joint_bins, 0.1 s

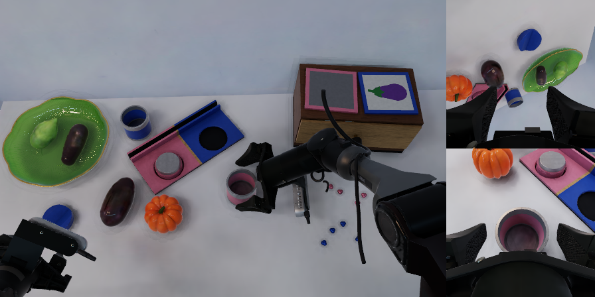R joints 18 124 -74 64 50 63, 368 -27 49, 1 71 -70, 100 -2 0, 98. L joints 9 41 -29 -1 44 34, 197 321 189, 61 10 -79, 32 87 37, 57. Camera 3 2 855, 49 1 -87, -1 -100 -2

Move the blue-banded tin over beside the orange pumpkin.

126 121 127 121 133 136 254 121 152 115 129 126 115 150
